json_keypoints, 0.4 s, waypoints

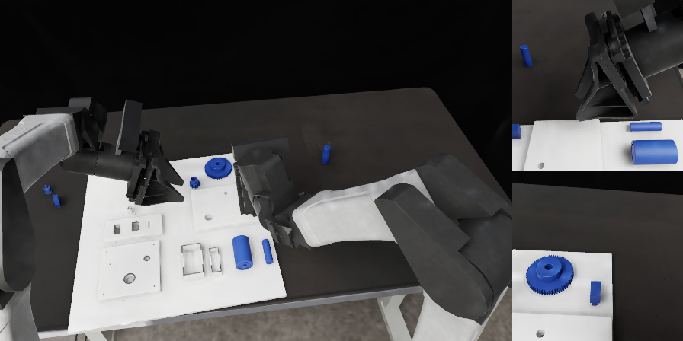R 403 -70 77, 89 6 -46, 8 -100 2, 37. L 384 80 135, 0 -91 -40, -100 0 0, 38. Camera -117 0 707, 68 -9 -73, -14 -99 -1
{"right": {"points": [296.8, -77.8, 132.2, 401.0, -41.9, 76.8, 405.6, -98.6, 77.9]}, "left": {"points": [383.9, 189.9, 183.9, 355.0, 80.1, 135.5, 412.6, 80.1, 135.4]}}

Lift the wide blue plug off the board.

{"right": {"points": [300.8, -76.1, 137.1, 408.6, -41.8, 88.0, 411.6, -98.7, 88.0]}, "left": {"points": [383.9, 189.9, 183.9, 355.2, 80.1, 135.5, 412.4, 80.1, 135.4]}}
